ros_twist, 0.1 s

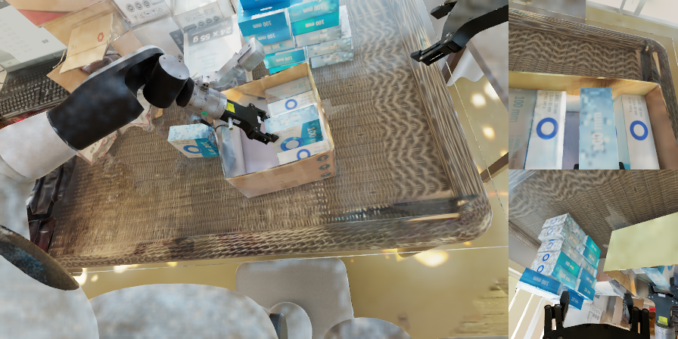R 470 -397 319, 47 44 -77, -83 51 -22, 69. L 441 -91 154, -4 -59 -80, -97 -16 17, 45. Camera 107 -211 718, 37 25 -89, -2 -96 -28

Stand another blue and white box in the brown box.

right_twist: {linear: {x: 0.000, y: 0.000, z: 0.000}, angular: {x: 0.00, y: 0.00, z: 0.00}}
right_gripper: {position: 0.069}
left_twist: {linear: {x: -0.021, y: -0.018, z: -0.058}, angular: {x: 0.00, y: 0.00, z: 0.00}}
left_gripper: {position: 0.000}
